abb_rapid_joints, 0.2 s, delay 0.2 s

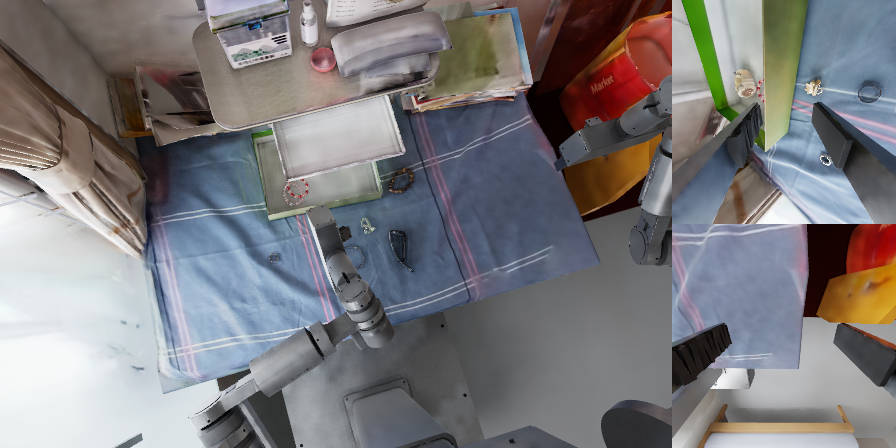R joints 121 -60 -71 -103 9 140 -9, 415 -528 201, 0 -1 -100, 3 -100 1, 96. L joints 62 109 -33 -55 26 88 12, 451 39 94, 62 8 -78, -78 -5 -62, 46. Camera 225 65 1198, 19 -6 -98, -27 -96 0
T_ROB_R: MoveAbsJ [121.0,-60.5,-71.1,-102.9,9.2,140.5,-8.9], vmax, fine, tool0;
T_ROB_R: g_MoveTo 95.8;
T_ROB_L: MoveAbsJ [61.6,109.4,-32.8,-54.7,26.4,87.5,11.5], vmax, fine, tool0;
T_ROB_L: g_MoveTo 45.8;

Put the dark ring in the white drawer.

T_ROB_L: MoveAbsJ [52.6,112.3,-45.9,-45.1,4.9,90.9,18.4], vmax, fine, tool0;
T_ROB_L: g_MoveTo 45.6;
